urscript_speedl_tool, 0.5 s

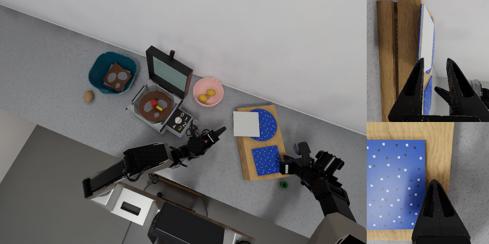R 429 790 43, -7 87 50, 99 0 14, 0. L 166 773 158, 80 17 57, 18 -98 4, 27. Camera 907, 0 97 24, 100 0 0

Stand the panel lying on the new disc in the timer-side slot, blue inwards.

speedl(in_tool([-0.010, 0.002, 0.002, 0.00, 0.00, 0.00]), a=5) # right
rq_move(255) # right
speedl(in_tool([-0.025, -0.005, 0.020, -0.08, 0.01, -0.10]), a=5) # left
rq_move(184) # left
